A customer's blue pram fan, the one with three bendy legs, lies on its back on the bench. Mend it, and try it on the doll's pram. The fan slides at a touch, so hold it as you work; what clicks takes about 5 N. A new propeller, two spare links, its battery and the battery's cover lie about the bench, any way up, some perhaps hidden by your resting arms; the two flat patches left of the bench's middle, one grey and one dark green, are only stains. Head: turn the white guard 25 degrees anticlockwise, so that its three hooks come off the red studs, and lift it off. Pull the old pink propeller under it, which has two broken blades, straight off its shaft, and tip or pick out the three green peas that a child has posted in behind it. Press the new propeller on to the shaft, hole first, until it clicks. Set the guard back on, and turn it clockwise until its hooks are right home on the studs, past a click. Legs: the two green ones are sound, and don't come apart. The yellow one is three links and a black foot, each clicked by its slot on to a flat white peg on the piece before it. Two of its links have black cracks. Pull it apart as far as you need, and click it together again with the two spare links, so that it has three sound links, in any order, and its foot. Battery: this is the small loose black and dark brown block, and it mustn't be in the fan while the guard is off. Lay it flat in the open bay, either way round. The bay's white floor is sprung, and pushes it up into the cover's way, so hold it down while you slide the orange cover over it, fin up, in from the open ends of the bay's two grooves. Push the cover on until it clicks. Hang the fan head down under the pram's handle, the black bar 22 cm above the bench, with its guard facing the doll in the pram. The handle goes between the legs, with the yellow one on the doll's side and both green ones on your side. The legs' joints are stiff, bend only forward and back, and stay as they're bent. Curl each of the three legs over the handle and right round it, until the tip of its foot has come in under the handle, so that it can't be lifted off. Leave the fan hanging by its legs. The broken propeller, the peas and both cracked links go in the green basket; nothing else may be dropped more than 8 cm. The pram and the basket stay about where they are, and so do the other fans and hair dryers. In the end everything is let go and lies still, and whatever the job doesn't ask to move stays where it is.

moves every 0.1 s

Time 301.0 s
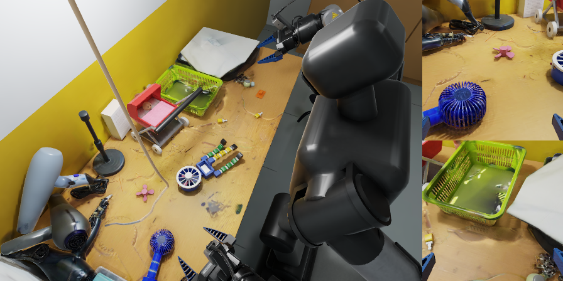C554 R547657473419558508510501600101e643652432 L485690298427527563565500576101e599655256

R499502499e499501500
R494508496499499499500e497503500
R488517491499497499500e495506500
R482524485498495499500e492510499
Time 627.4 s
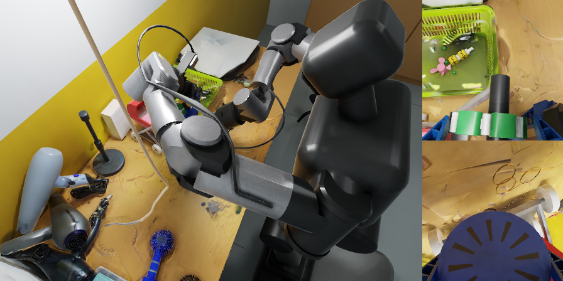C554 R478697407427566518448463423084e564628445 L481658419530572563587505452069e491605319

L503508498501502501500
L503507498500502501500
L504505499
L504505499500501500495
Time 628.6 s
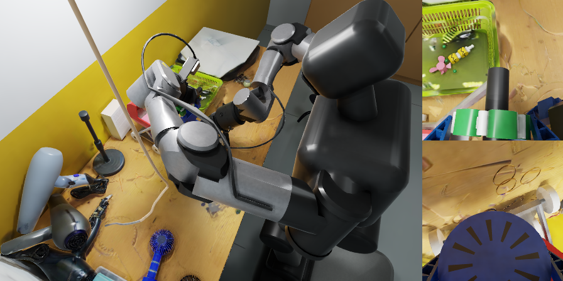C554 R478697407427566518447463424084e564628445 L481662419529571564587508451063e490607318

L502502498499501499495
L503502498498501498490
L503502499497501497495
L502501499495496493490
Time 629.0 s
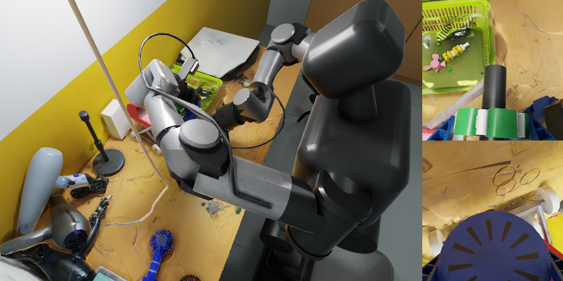C554 R478697407427566518448463424084e564628445 L482663418532572561588502452058e490607320

L501501500493491490490
L501501500492488490490
L500500501492487491490
L501500501496492495495
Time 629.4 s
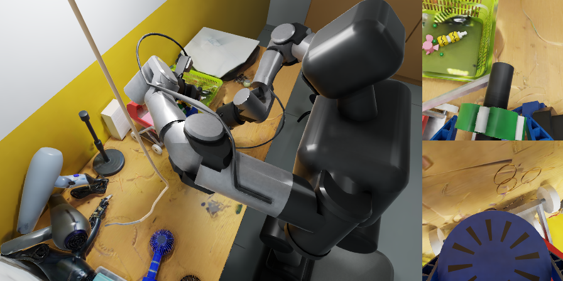C554 R478697407427566518448463423084e564628445 L482663418532574559593486466055e492607323

L501500501499498498495
L502500501500499499495
L501500501500500499505
hold
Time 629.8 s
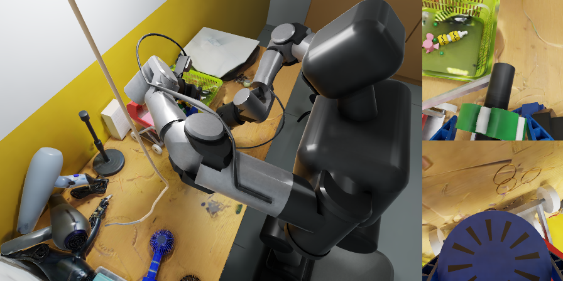C554 R478697407427566518448463423084e564628445 L482664418532574559593485467055e492607323

hold
hold
hold
L502500501499497497500
L501501500497494495500
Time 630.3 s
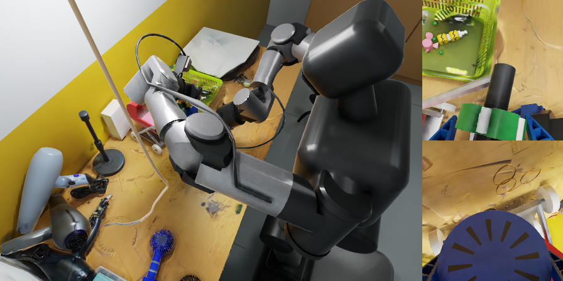C554 R478697407427566518447463423084e564628445 L482663418532574559594483470056e492607323

L501501500496494494500
L501502500496494494505
L501503499497496496500
L501503498
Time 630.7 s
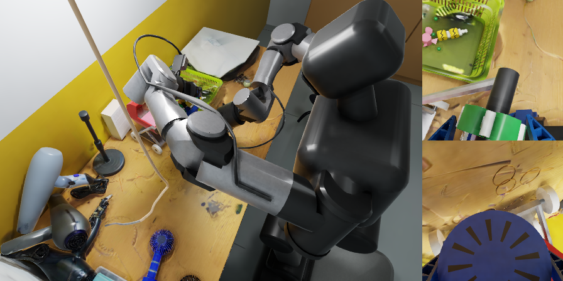C554 R478697407427566518447463424084e564628445 L482663419533574559594476477057e493607325

L501503498
L501504498
L501504498
L501504498
L501504498
L501503498
L501503498497497497500
L501503498495494494500
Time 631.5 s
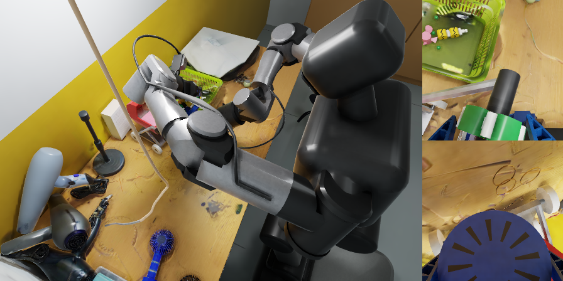C554 R478697407427566518447463424084e564628445 L482663419534574559594472481057e493608325

L501504497495493493500
L502504496495493493500
L502505496494493493500
L502505496494493493500
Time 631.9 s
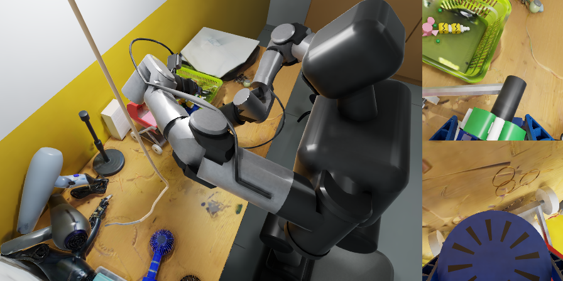C554 R478697407427566518448463423084e564628445 L481662420534573559592462494055e494608327

L503506495495497496500
L503506495497501498505
R499499502 L503506495
R499499502 L503506495
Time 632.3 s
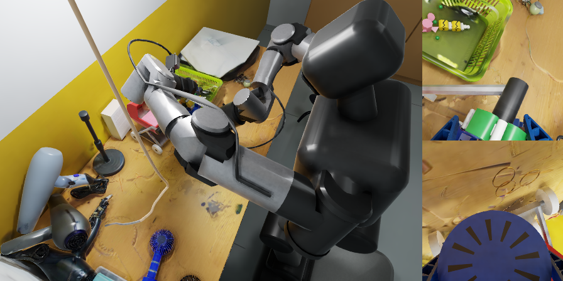C554 R478697407427566518448463423084e564628445 L481662420535573559591460496054e495609328

R499499502 L503506495
R499499502 L503506495
R499499502 L503506495
L503506495
L503506495498501500516
L503506495498501500516
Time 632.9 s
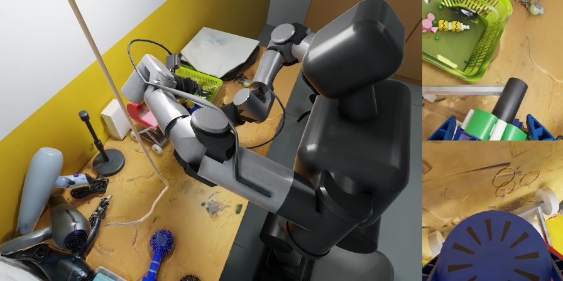C554 R478697407427566518448463423084e564628445 L481662420535573559591460496063e494608328

L503506495498501500510
L502506495
L502506495
L502506495
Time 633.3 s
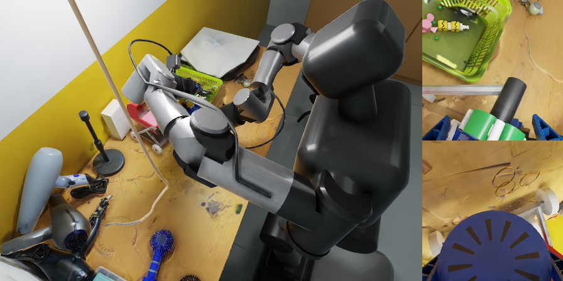C554 R478697407427566518448463423084e564628445 L482662420535573559591460496068e494608327

L501506495
L497493491
L493479487
L490474485500503502500
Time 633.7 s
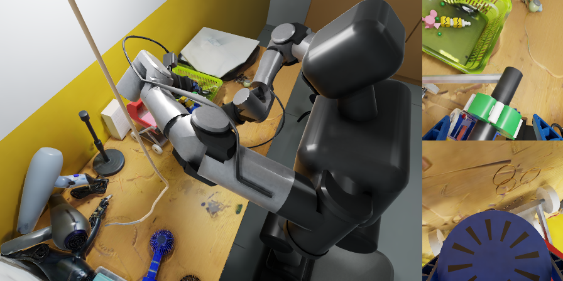C554 R478697407427566518447463424084e564628445 L479658416535574557592460496068e494606327

L491476487502505504500
R500501498 L492484488503506505500
R500501498 L494491488503507506500
R500500498 L496496488503508506500
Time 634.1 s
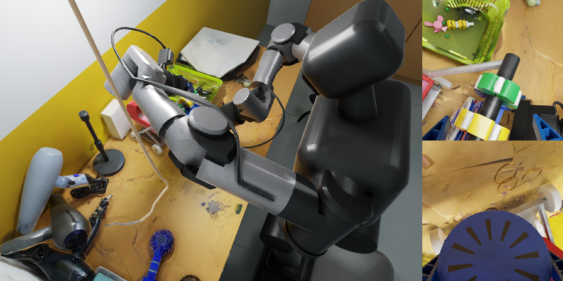C554 R478697408427566519447463424084e564628445 L475652411534575557594468486068e493603323

R500500498 L497496490503507505500
R500500498 L497497490503506505500
R500500498 L496497489503507506500
R500500498 L496496488503507505500
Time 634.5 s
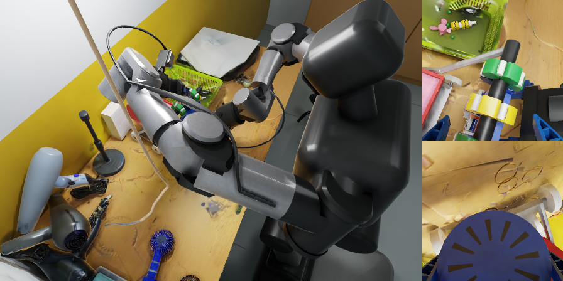C554 R478697408427566518447463424084e564628445 L472651406533575558594477476068e491602318

R500500498 L497497489503507504500
R500500498 L497498490502506504500
L498498492502506504500
L499497492502506504500
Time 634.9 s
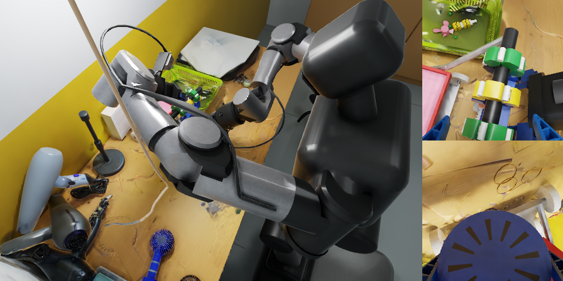C554 R478697408427566518447463424084e564628445 L470650403532575558593485468068e490601315

L499498493501505503500
L499498494501504503500
L499498495502504503500e499494493
L500498495502503502500
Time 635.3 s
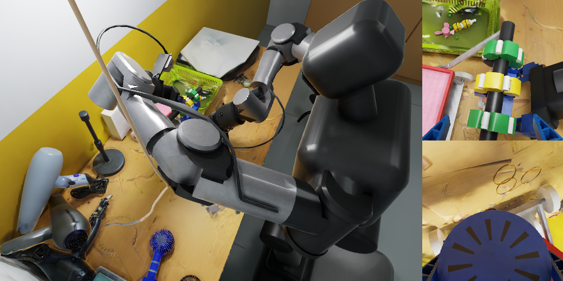C554 R478697407427566518447463424084e564628445 L469649400532574559592490463068e489600313

L500499495500503502500
L501498496500503502500
L501498497501503502500
L500498496501503502500
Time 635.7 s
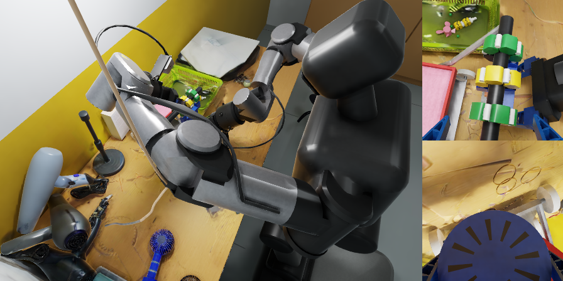C554 R478697407427566518447463424084e564628445 L468649399531575559591493460068e489599312

L500499496501503502500
L501499496501503501500
L501499497501503501500
L501499497
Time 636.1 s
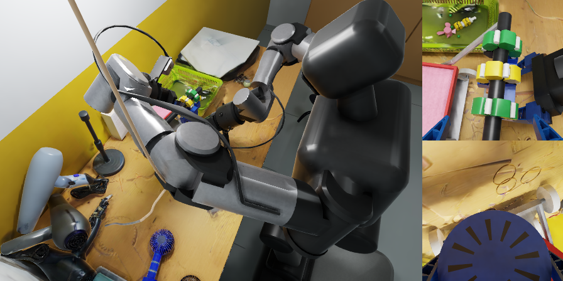C554 R478697407427566518447463424084e564628445 L467648397531575559590496457068e489599310

L500498497501502501500
L501499496501503502500
L502499496500503502500
L501499497500503502500
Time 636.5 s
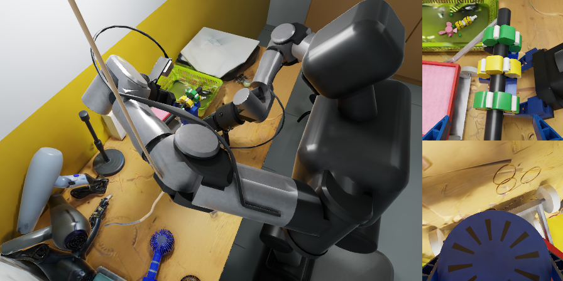C554 R478697407427566518447463424084e564628445 L466648396531575559589499455068e488599309

L501498497501503501500
L501498498
L502499499e502495500
L503499500e502494500
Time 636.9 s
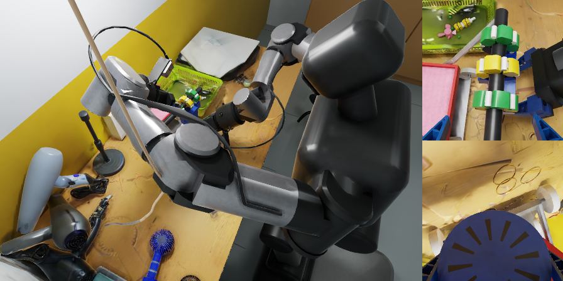C554 R478697407427566518447463424084e564628445 L466648395532574559588499453068e488598309

hold
hold
L502499500
L502499500
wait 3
L503505503501501501500
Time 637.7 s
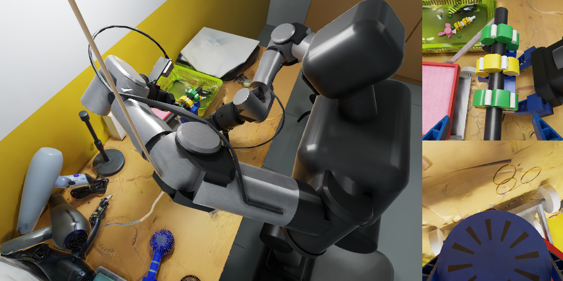C554 R478697407427566518447463424084e564628445 L466648395531574559588500453068e489598309

L504510505
L505514505501501500500
L504514505
L504512504501500501500
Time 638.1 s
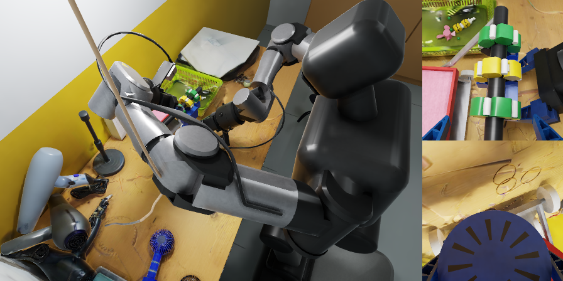C554 R478697407427566518447463424084e564628445 L468652398531574560588502452068e488599308

L504511504
L503510503501501500500
L502510503
L503508504501500500500
